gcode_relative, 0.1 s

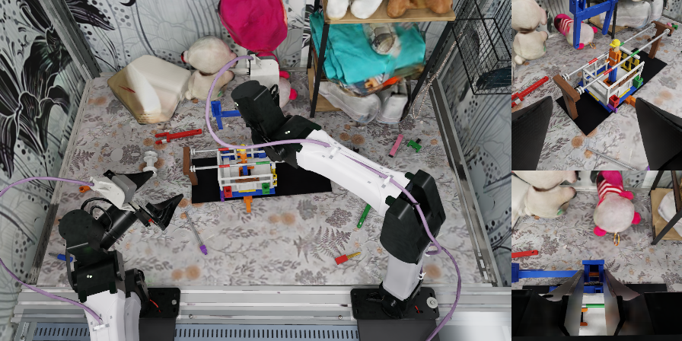R 409 8 266, 92 8 -37, 9 -100 -2, 20. L 211 221 237, 78 -62 2, -62 -78 -2, 89. Camera -157 -10 963, 49 3 -87, 1 -100 -3

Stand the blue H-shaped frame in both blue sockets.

T1 G91 G1 X0.1 Y-0.4 Z-0.3 A0.0 B0.0 C0.0 S0.0
T2 G91 G1 X0.0 Y0.0 Z0.0 A0.0 B0.0 C0.0 S90.2
